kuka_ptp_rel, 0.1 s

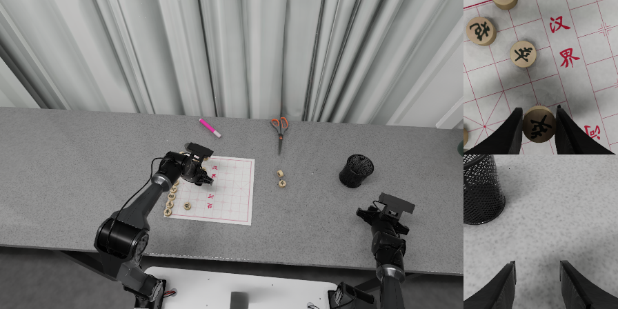R joints -22 55 -27 -1 18 -1, 256 -414 78, 70 -29 -65, -38 -93 1, 36. L joints -17 92 -70 -3 53 5, 355 189 53, 30 -11 -95, -37 -93 0, 25. Camera -116 43 905, 56 3 -82, 6 -100 0

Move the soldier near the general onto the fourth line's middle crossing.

R: GRIP(35.8)
L: PTP_REL {A1 0.01, A2 0.07, A3 0.20, A4 -0.02, A5 -0.33, A6 0.04}
L: GRIP(18.0)
